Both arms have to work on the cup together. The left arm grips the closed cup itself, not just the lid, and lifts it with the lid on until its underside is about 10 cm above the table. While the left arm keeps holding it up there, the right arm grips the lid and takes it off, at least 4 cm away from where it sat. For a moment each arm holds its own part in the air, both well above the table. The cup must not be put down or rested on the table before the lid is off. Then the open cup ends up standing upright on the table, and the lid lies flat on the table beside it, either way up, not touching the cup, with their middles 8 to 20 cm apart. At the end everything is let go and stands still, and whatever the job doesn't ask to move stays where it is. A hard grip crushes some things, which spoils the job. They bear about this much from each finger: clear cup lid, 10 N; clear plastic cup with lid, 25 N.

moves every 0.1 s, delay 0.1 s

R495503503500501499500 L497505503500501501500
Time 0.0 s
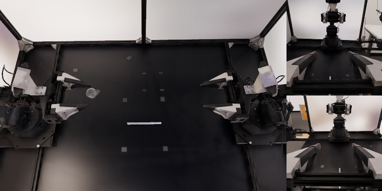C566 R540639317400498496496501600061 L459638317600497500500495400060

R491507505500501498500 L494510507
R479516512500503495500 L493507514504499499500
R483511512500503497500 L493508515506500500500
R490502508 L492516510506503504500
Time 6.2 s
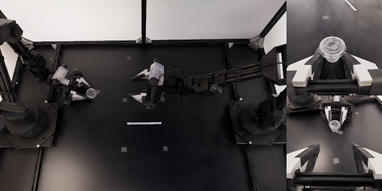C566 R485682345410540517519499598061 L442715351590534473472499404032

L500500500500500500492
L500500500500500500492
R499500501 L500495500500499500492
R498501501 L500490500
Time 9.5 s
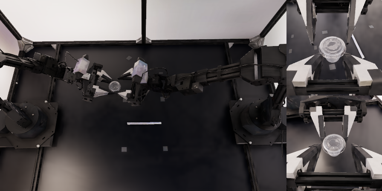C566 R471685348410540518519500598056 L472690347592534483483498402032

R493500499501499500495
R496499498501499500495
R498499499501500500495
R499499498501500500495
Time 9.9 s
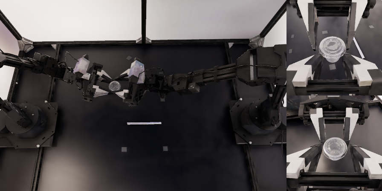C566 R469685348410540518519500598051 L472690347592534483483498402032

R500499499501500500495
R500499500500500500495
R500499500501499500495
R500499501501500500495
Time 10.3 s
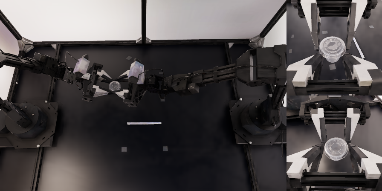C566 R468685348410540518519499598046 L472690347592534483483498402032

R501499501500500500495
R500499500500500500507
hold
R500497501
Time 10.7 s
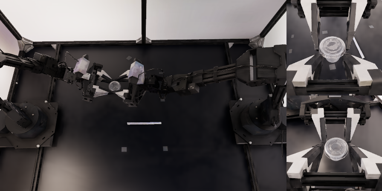C566 R468685348410540518519499598046 L472690347592534483483498402032

R500495500
R500492501
R500488500
R501485501
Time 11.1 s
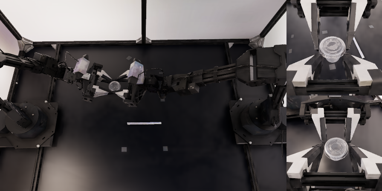C566 R468686348410541517519499598046 L472690347592534483482498402032

R500482501
R500479501
R499476501
R499473501501500503500
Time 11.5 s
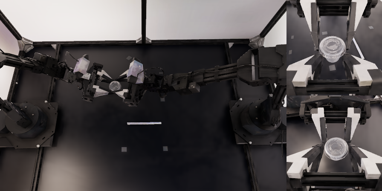C566 R469685347411543517519499598046 L472690347593533483482498402032

R499470501501500504500
R498465501501500504500 L499502500
R498459502501500505500 L498503500
R497456502502500506500 L498503501
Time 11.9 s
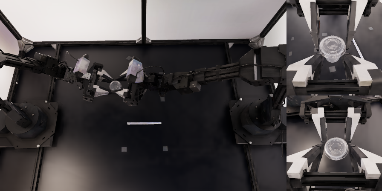C566 R469683347412545517518499598046 L472689346593533483482499402032

R499462501501500505500 L498502500
R500480499
R500487498
R499489498
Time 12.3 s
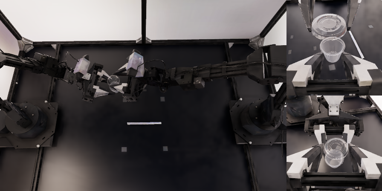C566 R469674348411542517518499598046 L472690346592534482482499402032

R499490498
R500490498
R499490498
R500492499
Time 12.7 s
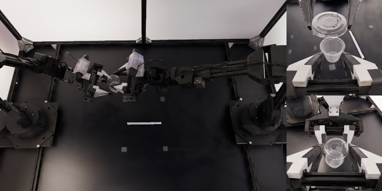C566 R469673348411541517519499598046 L472690346592534483482499402032

R500495499
R500497499
hold
hold
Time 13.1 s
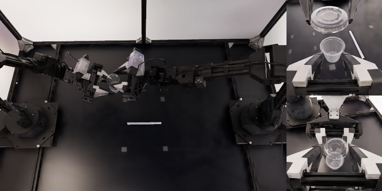C566 R469671348410540517519499598046 L472690347592534483482499402032

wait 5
R506502498 L500504500
R512505498 L500509500
R528516493 L500520501
R540526491 L501529501
R546539490 L500534501
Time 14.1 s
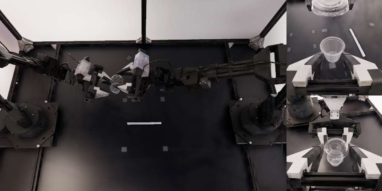C566 R474673347410539517519499598046 L472694347592534483482499402032

R547547490 L500535501
R544555491 L501531501
R542559492 L502528502
R535564493500501497500 L502522502
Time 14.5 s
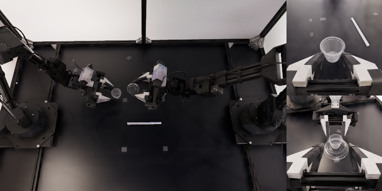C566 R488685344409537517518499598046 L471707346592535483482498402032

R531568494500501496500 L502519502
R524562496500500496500 L502515501
R520558497500500496500 L502512501
R516550497500500496500 L502508501
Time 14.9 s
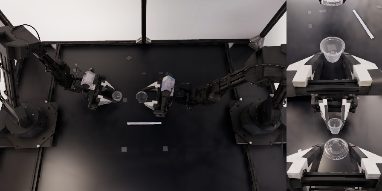C566 R495702343409536518519499598046 L471714347592535483483497402032

R514544497499500495500 L502505501
R513534498499500495500 L502501501
R511527498500500496500
R510520499500500496500
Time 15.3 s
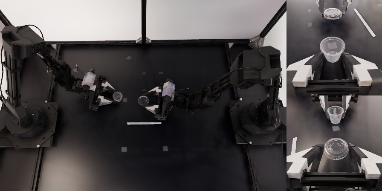C566 R497711343409537518519499598046 L472715347592534483483497402032

R509517499499500496500
R509515499499500496515 L501501500501501500529
R509515499500500496515 L501501500501501500529
R509514499500500496509 L500500500501501500519
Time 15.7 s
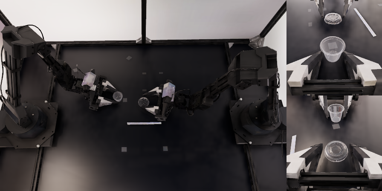C566 R497712342409537518519499598055 L472716347592534483483498402048

R509515499500500496500
R508511499500500497500
R506507499
R503504500
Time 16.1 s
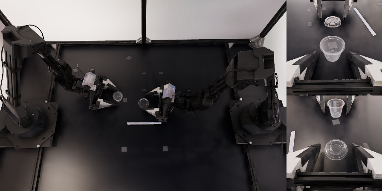C566 R499715342409539518519499598059 L472716347592535482482498402058

R504497500 L496496501
R506492499 L491492503
R511477498 L480479505
R515463497 L472468506
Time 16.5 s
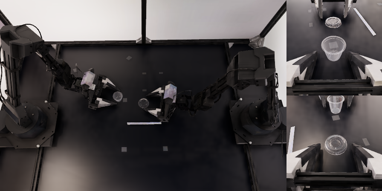C566 R501715342410541518519499598059 L470714348592534482481499402058

R518461496 L472465505
R519466495 L476466503
R515476497 L484475498
R510483498 L489484497
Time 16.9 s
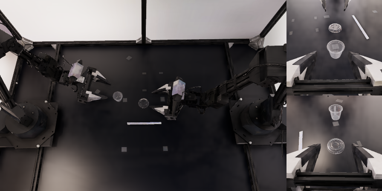C566 R507704341410540518519499598059 L462702351593534483482500402058

R505491499 L494493497
R502494500 L497497497
R500496500 L498500497
R499496501 L498500497
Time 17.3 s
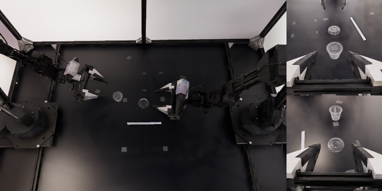C566 R509702340410540518519499598059 L460699350592534482481500402058

R499496501 L499500498
R499495501 L499501498
R499497500
R499498500
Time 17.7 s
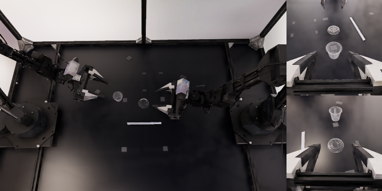C566 R509701340410540518519499598059 L460699350592534482481500402058

hold
hold
hold
hold
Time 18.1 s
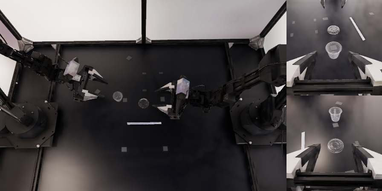C566 R509701340410540518519499598059 L460699350592534483482499402058

hold
hold
hold
hold
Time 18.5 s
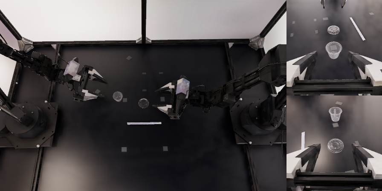C566 R509701340410540518519499598059 L460699350592534483482499402058

hold
hold
hold
hold
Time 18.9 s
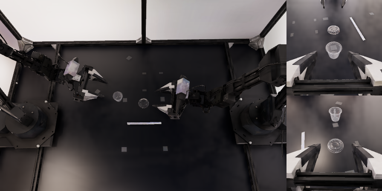C566 R509701340410540518519499598059 L460699350592534483482499402058

done
